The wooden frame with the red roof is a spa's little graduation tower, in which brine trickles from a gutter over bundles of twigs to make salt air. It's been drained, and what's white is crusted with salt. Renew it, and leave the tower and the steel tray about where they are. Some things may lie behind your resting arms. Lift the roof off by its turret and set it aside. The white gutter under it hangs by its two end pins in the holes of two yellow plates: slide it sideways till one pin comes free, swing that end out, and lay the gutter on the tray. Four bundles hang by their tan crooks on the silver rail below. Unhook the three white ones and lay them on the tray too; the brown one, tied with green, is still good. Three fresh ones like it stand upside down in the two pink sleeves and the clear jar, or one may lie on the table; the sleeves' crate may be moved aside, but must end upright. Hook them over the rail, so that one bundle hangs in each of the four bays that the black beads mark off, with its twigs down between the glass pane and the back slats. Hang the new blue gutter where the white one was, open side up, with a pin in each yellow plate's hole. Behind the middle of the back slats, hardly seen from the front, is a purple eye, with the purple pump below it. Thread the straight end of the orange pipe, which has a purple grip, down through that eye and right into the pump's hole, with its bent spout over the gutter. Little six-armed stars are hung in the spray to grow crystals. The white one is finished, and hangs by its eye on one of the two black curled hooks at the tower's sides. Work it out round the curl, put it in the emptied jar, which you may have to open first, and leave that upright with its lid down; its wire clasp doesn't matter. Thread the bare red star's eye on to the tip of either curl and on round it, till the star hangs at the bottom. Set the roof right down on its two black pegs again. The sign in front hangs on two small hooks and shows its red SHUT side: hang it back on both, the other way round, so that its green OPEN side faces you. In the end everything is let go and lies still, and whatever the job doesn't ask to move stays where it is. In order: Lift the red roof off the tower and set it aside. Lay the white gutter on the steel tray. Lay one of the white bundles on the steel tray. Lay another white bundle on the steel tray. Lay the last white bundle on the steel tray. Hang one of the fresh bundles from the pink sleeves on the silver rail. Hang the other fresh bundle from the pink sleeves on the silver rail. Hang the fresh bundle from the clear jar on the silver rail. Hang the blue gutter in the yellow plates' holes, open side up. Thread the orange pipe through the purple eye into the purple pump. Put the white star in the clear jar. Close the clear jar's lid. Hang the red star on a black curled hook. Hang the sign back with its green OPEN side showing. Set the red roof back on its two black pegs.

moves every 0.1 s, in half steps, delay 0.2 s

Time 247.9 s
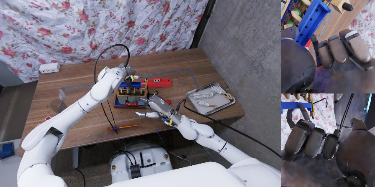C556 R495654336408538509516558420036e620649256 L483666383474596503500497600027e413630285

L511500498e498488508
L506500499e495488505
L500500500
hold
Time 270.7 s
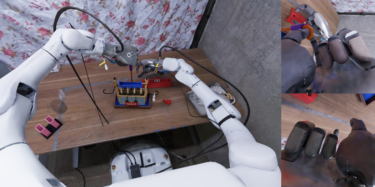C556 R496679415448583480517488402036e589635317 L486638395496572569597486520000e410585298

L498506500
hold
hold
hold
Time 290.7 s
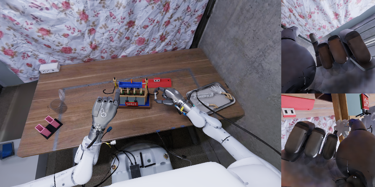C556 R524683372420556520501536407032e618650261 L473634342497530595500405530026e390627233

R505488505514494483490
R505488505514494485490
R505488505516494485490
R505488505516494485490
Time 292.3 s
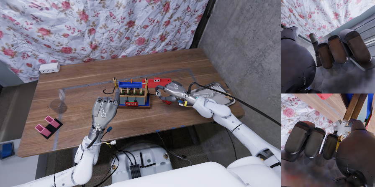C556 R529679375446577534538559428032e626640269 L473634342497530595500405530026e390627233

R499486504512490484490
R500488502512490484490
R500488500512488484490
R500486502512488484490
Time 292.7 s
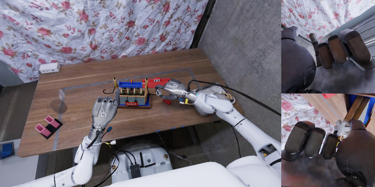C556 R529677376452580537549559436032e628636272 L473634342497530595500405530026e390627233

R499486504512488484490
R500488502512488482490
R500488502510488482490
R498490502508488483490
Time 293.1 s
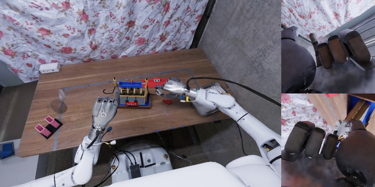C556 R530675376458581540560558445032e629632276 L473634342497530595500405530026e390627233

R496490501508488483490
R495488503508486483490
R496488501508484483490
R497488503508486483490
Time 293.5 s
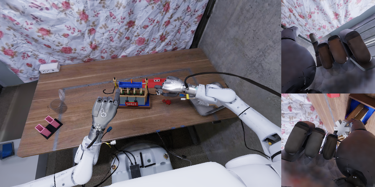C556 R529674376465584542571553454032e629629280 L473634342497530595500405530026e390627233

R499490506508488483490e490496527
R497488503507486485490e490498528
R495486505507486485490
R496486507508486483490
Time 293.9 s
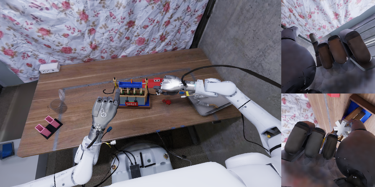C556 R529672376470585543581546464032e628626286 L473634342497530595500405530026e390627233

R497488505508486483490
R497488505507486485490
R497488503507488485490
R497488505506488483490
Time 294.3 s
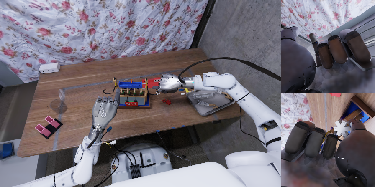C556 R528670377475586544589538475032e626625291 L473634342497530595500405530026e390627233

R497492503504492489490
R497492503
hold
hold
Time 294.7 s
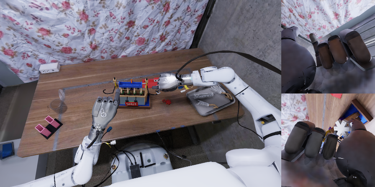C556 R528669378479586546592532480031e625623295 L473634342497530595500405530026e390627233

R500500498499498496490
R500500498498498491490
R498498498498500491490
R498496498498500489490
R498496498499500485490
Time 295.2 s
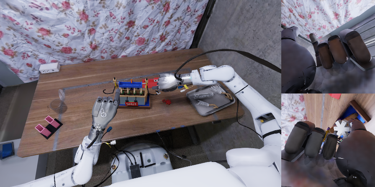C556 R528669378483588545594528480031e624622297 L473634342497530595500405530026e390627233

R494492499501498484490
R492490498502498482490
R492490498500498482490
R494490501500498482490
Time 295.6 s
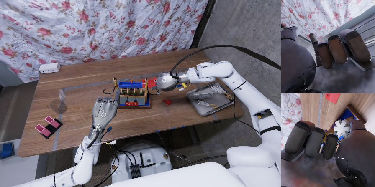C556 R529669377494589544596517479031e622621301 L473634342497530595500405530026e390627233

R494490501500498482490
R495490503500498480490
R495490503502498480490
R493490503502500482490e483476531
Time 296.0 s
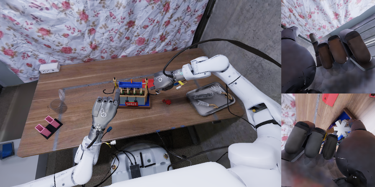C556 R528667377506590544598503480031e618618307 L473634342497530595500405530026e390627233

R492492500500500482490e481474531
R494492501500498480490
R492492500500498482490
R493494503500498482490
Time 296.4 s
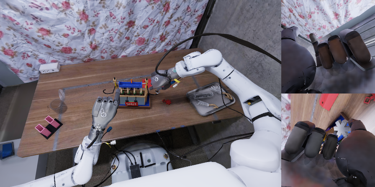C556 R527666377518588544597490480031e614615314 L473634342497530595500405530026e390627233

R493494503500498482490
R494494501500498482490
R492494500500500480490
R491494502500500480490
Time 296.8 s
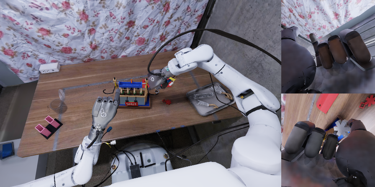C556 R526665377529585543595477480031e608612320 L473634342497530595500405530026e390627233

R491494502500498482490e473462529
R491494502501498484490e478456526
R493492503501500484490
R489494502500500490490
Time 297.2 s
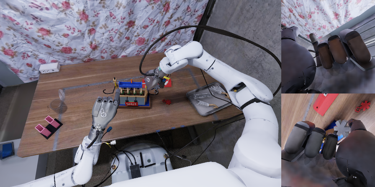C556 R525664377540581544592465480031e602608325 L473634342497530595500405530026e390627233

R487496503
R489496502e498470508
R490496500e500464508
R493492503
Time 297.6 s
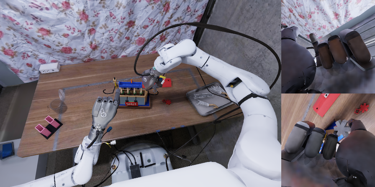C556 R522664377543580543590462481031e599603327 L473634342497530595500405530026e390627233

R491494502
R494498501
Re500488502
Re502488500
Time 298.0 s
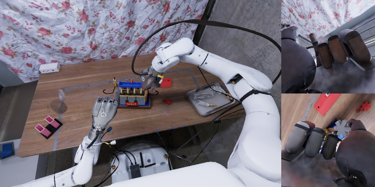C556 R520663377543579544590461481031e598600328 L473634342497530595500405530026e390627233

hold
hold
hold
hold
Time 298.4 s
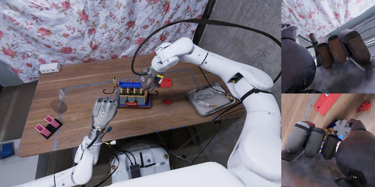C556 R520663377543579544590461481031e599598328 L473634342497530595500405530026e390627233

R503486486502500502490
R504472472
R483460466500496508490
R464454468497494516490
R446460476492494519490e497474503
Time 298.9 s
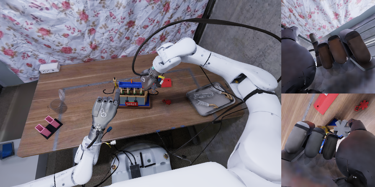C556 R520659373541580544591463481031e601597328 L473634342497530595500405530026e390627233

R435470488489496520490e483478511
R434476494488496518490
R458486497492496510490
R456486495491496512490
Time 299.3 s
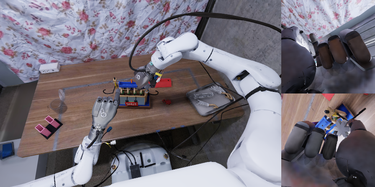C556 R507652369528588538596476487031e599594329 L473634342497530595500405530026e390627233

R441480491488496518490
R431476489488494520490
R457486493491496512490
R455488492491496512490
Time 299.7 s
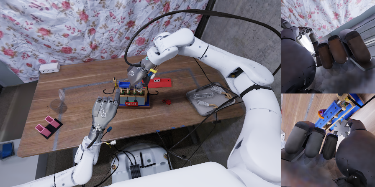C556 R496648367516593533599485492031e594594331 L473634342497530595500405530026e390627233

R441486489488494518490
R433482488486494519490
R457488493491498512490
R464490494492498510490
